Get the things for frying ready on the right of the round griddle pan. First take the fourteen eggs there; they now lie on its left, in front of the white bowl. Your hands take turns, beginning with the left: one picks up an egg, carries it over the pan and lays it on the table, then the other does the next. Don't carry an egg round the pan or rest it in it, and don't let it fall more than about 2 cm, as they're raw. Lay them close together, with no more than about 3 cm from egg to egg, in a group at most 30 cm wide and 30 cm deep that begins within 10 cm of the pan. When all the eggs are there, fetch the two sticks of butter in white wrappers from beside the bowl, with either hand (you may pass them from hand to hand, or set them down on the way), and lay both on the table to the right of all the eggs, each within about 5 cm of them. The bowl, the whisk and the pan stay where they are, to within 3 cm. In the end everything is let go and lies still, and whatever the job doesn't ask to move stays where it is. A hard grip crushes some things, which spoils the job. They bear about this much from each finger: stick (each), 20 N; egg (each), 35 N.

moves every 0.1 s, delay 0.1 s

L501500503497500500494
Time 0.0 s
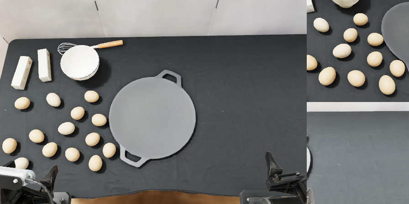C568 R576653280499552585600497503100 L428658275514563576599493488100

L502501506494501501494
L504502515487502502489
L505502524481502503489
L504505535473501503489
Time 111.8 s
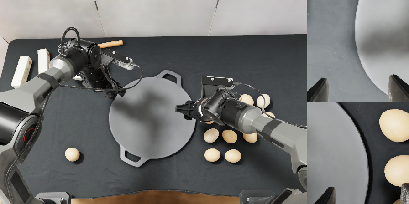C568 R528694320494596529600506501057 L456693338506600498590494457055

R417499471495452492500 L430503543503472496500
R416499471495453493500 L430504545504473497500
R416499470496454494500 L430505545505474497500
R416499470497455497500 L430505545506476497500
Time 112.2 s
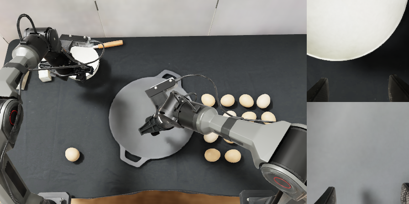C568 R500694312489597519585500553057 L430693352507600505599493488055

R416499469498456499500 L430505544507478497500
R416498469499458501500 L438506539507482498500
R416498469500460503500 L447506534507485498500
R416499469501463506500 L465507525505490499500
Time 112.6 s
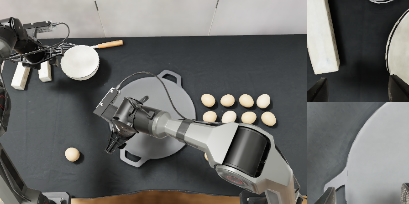C568 R471694304481598510550500587057 L406695366505599515599493512055

R417499469503465508500 L479508518503493498500
R427502472503471508500 L492506511501497498500
R437504474503476508500 L499505506
R458506481502484506500 L502503503
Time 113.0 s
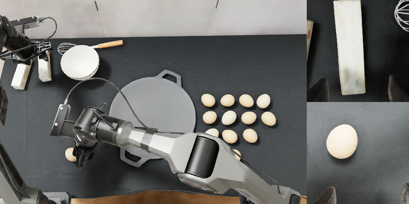C568 R444696296469595504514500599057 L398696371504598518598493518055

R474507487501490504500 L503503502
R487504492500495502500 L503503502
R494500494 L503503501
R498497494 L503502500
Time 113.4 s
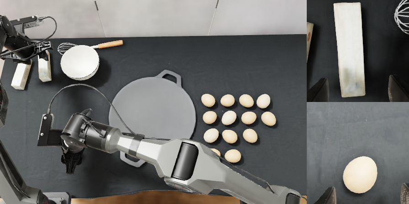C568 R435700294465594502503499600057 L399697371504598519598492519055

R499495494 L502502500
R499495494
R499495494
R499495495
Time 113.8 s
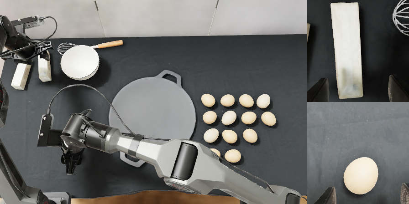C568 R435700293465594502503499600057 L399697371506598518598491519055

R499496497
R500496499
R500497500
R499498500
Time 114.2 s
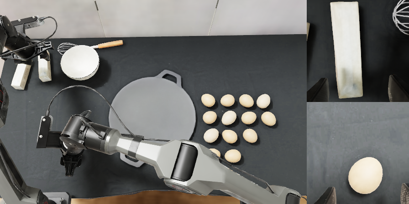C568 R435699292465594501502500600057 L399697371506598518598491519055

hold
hold
hold
R496506500 L496502503
R493512500 L493505507501499500500
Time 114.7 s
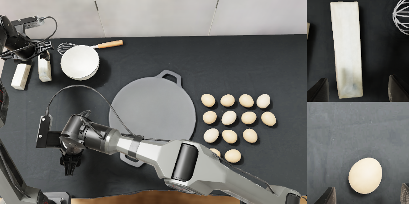C568 R434699292464593501502500600057 L399697371506598518598491519055

R491522500 L490508508501498500500
R492532500500501500500 L490510508500498500500
R496535499500501499500 L493507506
R498534500 L496503503
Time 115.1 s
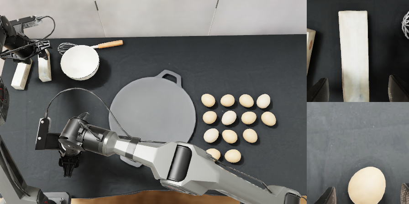C568 R432704292464593501502499600057 L396700374505598519597491521055

R500526500 L499500501
R500520501
R500513501
R500509501
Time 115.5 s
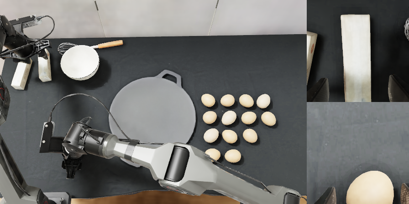C568 R432711292464593501502499600057 L396700374505598519597491521055

R500505501500500499494
R501503502500500499494
R501503502500500499489
R501503502500500499489
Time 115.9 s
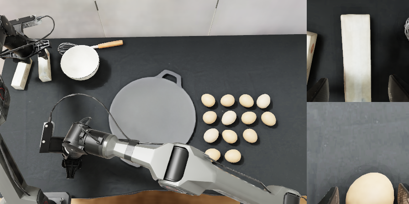C568 R432711292464593501502499600049 L396700374505598519597491521055

R501503502500501499489
R501504502500501499489
R501494502500501500494
R500485501500501500494
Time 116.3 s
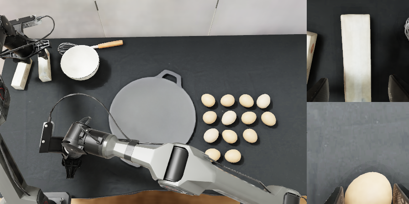C568 R432711292464593501502499600043 L396700374505598519597491521055

R508473507500502499494
R515461512501504499505
R534461517499510497500
R551466520498514494500
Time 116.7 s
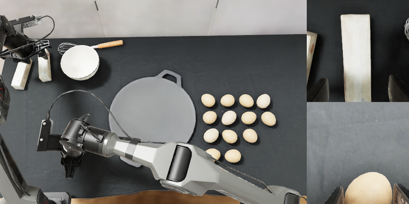C568 R434703292466594501503500600043 L396700374505598519597491521055

R569479527497521491500
R579489531498526490500
R584496531499530491500
R586499530499531492500
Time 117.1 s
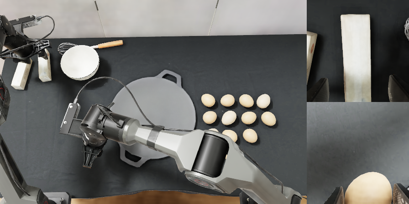C568 R457695298478597504525502597043 L396700374505598519597491521055

R586500527500532494500
R586500525501534495500
R587500522503535496500
R587501520504536498500
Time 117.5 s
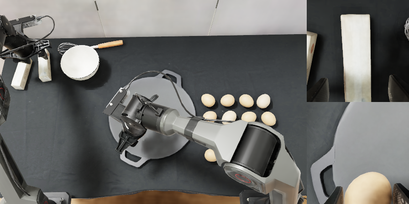C568 R486695305489599509558499581043 L396700374505598519597491521055

R588501517505537499500
R588502515505538500500
R589502512506540502500
R589502509506541503500
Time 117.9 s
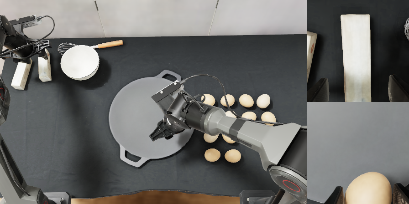C568 R515694310497599516586495550043 L396700374505598519597491521055

R589502506507542504500
R589502503507543504500
R589502500508545504500
R589502497509546504500
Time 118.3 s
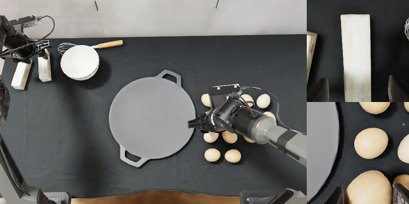C568 R545694312503597523600496503043 L396700374505598519597491521055

R588505494508547503500
R586508492506547502500
R578516490501543501500
R571523489497539500500
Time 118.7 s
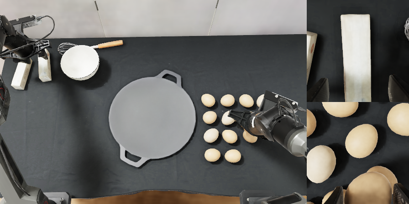C568 R573696310514596526586501450043 L396700374505598519597491521055

R550531489496525500500
R532536489496513500500
R515533493498504500500
R506528496
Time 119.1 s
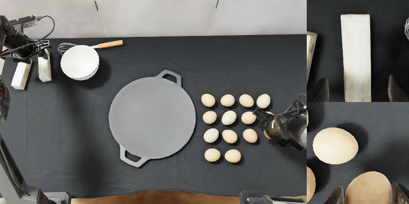C568 R589705308520596518569499428043 L396700374505598519597491521055

R502519499
R500513499
R500508498
R500506497
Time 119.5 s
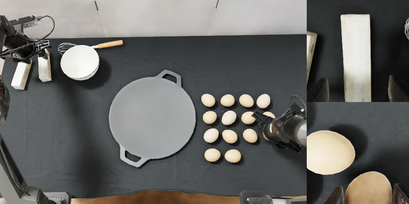C568 R590710309520596518569499427043 L396700374505598519597491521055

R500505496
R500504496
R500504495
R500504496
R500504496
